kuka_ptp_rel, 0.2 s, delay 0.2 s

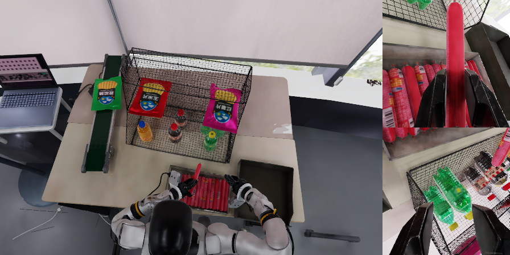R joints -38 -124 66 -31 -48 -9 -22, 247 -203 134, 67 47 -57, -7 80 59, 36. L joints -17 31 -43 -36 -80 20 37, 235 -55 83, 61 -71 -36, -40 -66 64, 15. Camera -10 -43 1113, 44 1 -90, 5 -100 1

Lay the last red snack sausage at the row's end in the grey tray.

R: PTP_REL {A1 -0.04, A2 0.08, A3 -0.01, A4 -0.17, A5 0.03, A6 0.09, A7 0.21}
L: PTP_REL {A1 -0.82, A2 4.12, A3 1.90, A4 -3.51, A5 -5.81, A6 2.07, A7 9.85}
L: GRIP(8.4)
